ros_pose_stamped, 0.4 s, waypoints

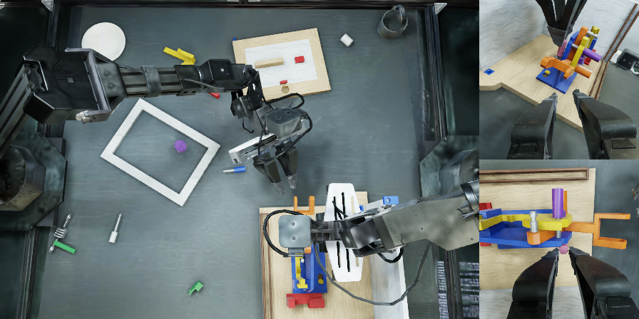R -104 -142 115, 0 25 -97, 100 3 0, 9. L -15 -85 96, -87 -41 -27, -47 84 27, 16. Camera -122 3 857, 20 0 -98, 1 -100 0
right_pose: {position: {x: -0.1042, y: -0.1416, z: 0.1154}, orientation: {x: -0.692, y: -0.711, z: -0.088, w: 0.089}}
right_gripper: {position: 0.0089}
left_pose: {position: {x: -0.0149, y: -0.0851, z: 0.0961}, orientation: {x: 0.281, y: -0.744, z: 0.045, w: 0.604}}
left_gripper: {position: 0.0163}

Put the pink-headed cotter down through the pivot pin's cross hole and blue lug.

right_pose: {position: {x: -0.1042, y: -0.1416, z: 0.1108}, orientation: {x: -0.692, y: -0.711, z: -0.089, w: 0.091}}
right_gripper: {position: 0.0027}
left_pose: {position: {x: -0.0149, y: -0.0850, z: 0.0961}, orientation: {x: 0.282, y: -0.744, z: 0.044, w: 0.604}}
left_gripper: {position: 0.0148}
